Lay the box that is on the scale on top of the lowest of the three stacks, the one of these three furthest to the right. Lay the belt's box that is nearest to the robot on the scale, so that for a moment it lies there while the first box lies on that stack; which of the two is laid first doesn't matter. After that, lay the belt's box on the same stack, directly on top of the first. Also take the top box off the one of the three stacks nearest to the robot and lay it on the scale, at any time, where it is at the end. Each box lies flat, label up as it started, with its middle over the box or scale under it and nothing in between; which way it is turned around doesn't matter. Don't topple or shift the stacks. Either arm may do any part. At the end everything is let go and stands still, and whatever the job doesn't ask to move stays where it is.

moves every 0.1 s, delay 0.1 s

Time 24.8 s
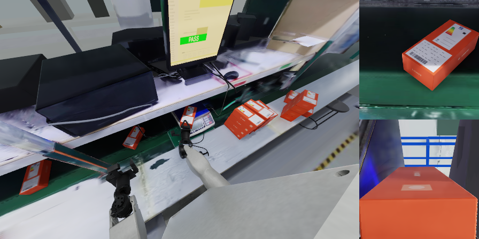C553 R509658361502503600500400503053e571649218 L418653287457537582589500546089e497642149 E471554

R501489502
R501489502503500499490
R501489501
R501489501503500499490
R501488502503501500490
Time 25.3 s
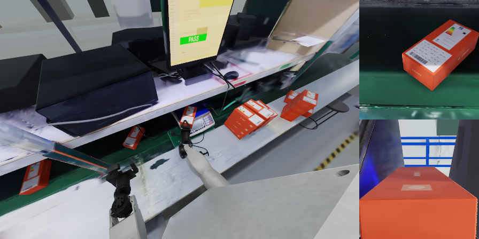C553 R510658361502504600500400504053e571649218 L418653287457537582589500546089e497642149 E471554

R501489502503501500490
R500488502503500500490
R500488502504500499490
R500489502503500499490
R500488502503500500490
R501488502503500500490
R501488502504500500490
R501488502504500500490
R500489502503501500490
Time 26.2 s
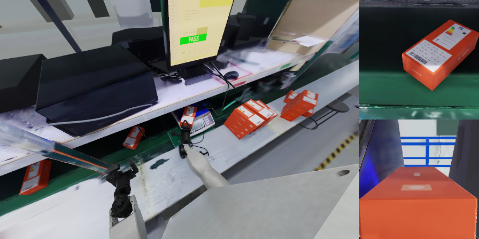C553 R510658361502503600500400503053e571649218 L418653287457537582589500546089e497642149 E471554

R500490501
R500489502
R501489502503500499490
R500488502503500499490
R500488502504500500490
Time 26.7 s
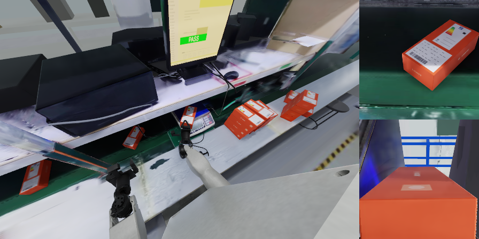C553 R510658361502504600500400504053e571649218 L418653287457537582589500546089e497642149 E471554

R500488502504500500490
R500488502504500500490
R501489502
R501489502
R500485497503500500490 L501501507499501500500
R500480492503499500490 L501503513498502499500
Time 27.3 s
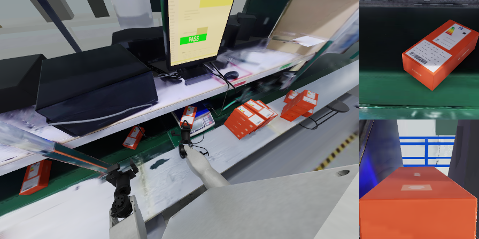C553 R510658361502503600500400503053e572649218 L417653287457537582589501546089e496643150 E471554

R500471483504498499490 L500507524497504499500
R500464476505498499490 L501507535497506499500
R502469481504499499490 L499505529497505500500
R504470482504499500490 L498505529497504500460
R503479490503499500490e511496494 L499502518498503500460e485504513
